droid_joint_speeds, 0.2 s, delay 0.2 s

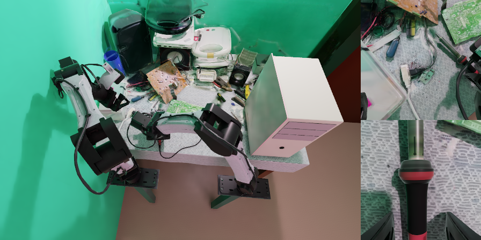R joints 69 121 81 -38 21 58, 213 148 17, 40 4 -92, 14 -99 1, 47. L joints 37 77 73 -74 35 68, 262 304 223, 48 -37 -80, -58 -82 2, 97. Camera -177 31 843, 49 3 -87, 8 -100 2

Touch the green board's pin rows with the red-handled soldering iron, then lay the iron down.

[-0.01, -0.29, 0.39, -0.72, 0.00, -0.01, 0.51, 0.00, 0.00, 0.00, 0.00, 0.00, 0.00, 0.00]
